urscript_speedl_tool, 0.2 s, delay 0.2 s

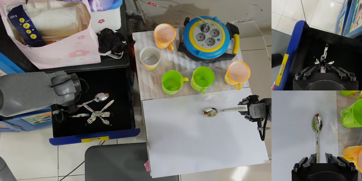R 399 1028 210, -10 97 21, -11 -23 97, 26. L -260 1102 225, -12 99 -6, -40 1 91, 14. Camera 1373, 0 97 26, 100 0 0

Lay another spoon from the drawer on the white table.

speedl(in_tool([0.000, 0.000, 0.000, 0.00, 0.00, 0.00]), a=5) # right
rq_move(181) # right
speedl(in_tool([-0.083, -0.101, -0.126, 0.51, -0.52, -1.34]), a=5) # left
rq_move(255) # left
